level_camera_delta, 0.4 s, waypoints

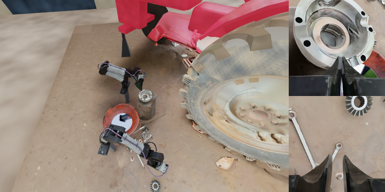R 75 1051 102, 40 83 -38, -57 -10 -82, 15. L -35 938 791, 56 28 -78, -65 -44 -62, 0. Camera 1354, 0 80 60, 100 0 0

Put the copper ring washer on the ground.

R496440599505466501499 L495516504503497508500
